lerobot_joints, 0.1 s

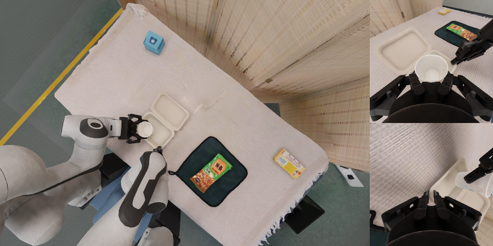R joints 60 19 -15 -140 140 169 83, 362 51 45, 31 39 -87, 54 67 50, 13. L joints -1 2 -1 -158 -108 145 108, 406 169 94, 42 -56 -71, -80 -60 0, 63. Camera 526 10 877, 4 4 -100, 64 -77 -1
{"right_j1.pos": 60.4, "right_j2.pos": 19.1, "right_j3.pos": -15.2, "right_j4.pos": -139.9, "right_j5.pos": 139.9, "right_j6.pos": 169.1, "right_j7.pos": 82.6, "right_grip.pos": 16, "left_j1.pos": -1.2, "left_j2.pos": 2.0, "left_j3.pos": -0.8, "left_j4.pos": -158.3, "left_j5.pos": -107.5, "left_j6.pos": 144.8, "left_j7.pos": 107.7, "left_grip.pos": 75}

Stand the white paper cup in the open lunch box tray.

{"right_j1.pos": 60.4, "right_j2.pos": 19.1, "right_j3.pos": -15.2, "right_j4.pos": -139.9, "right_j5.pos": 139.9, "right_j6.pos": 169.1, "right_j7.pos": 82.6, "right_grip.pos": 1, "left_j1.pos": -0.8, "left_j2.pos": 4.9, "left_j3.pos": -0.4, "left_j4.pos": -157.0, "left_j5.pos": -109.3, "left_j6.pos": 143.8, "left_j7.pos": 110.6, "left_grip.pos": 75}
